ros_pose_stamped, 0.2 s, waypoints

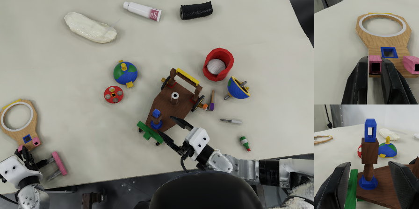R 262 2 103, 72 70 0, 70 -72 0, 46. L 266 423 25, 87 43 -26, 44 -90 0, 14. Camera 94 49 686, 37 -5 -93, -13 -99 0
right_pose: {position: {x: 0.2623, y: 0.0021, z: 0.1029}, orientation: {x: -0.657, y: -0.265, z: -0.654, w: 0.266}}
right_gripper: {position: 0.0455}
left_pose: {position: {x: 0.2661, y: 0.4234, z: 0.0249}, orientation: {x: -0.772, y: -0.178, z: -0.594, w: 0.139}}
left_gripper: {position: 0.0138}

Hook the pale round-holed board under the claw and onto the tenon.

right_pose: {position: {x: 0.2623, y: 0.0021, z: 0.1029}, orientation: {x: -0.657, y: -0.266, z: -0.653, w: 0.267}}
left_pose: {position: {x: 0.2808, y: 0.4083, z: 0.0559}, orientation: {x: -0.779, y: -0.179, z: -0.587, w: 0.128}}
left_gripper: {position: 0.0000}
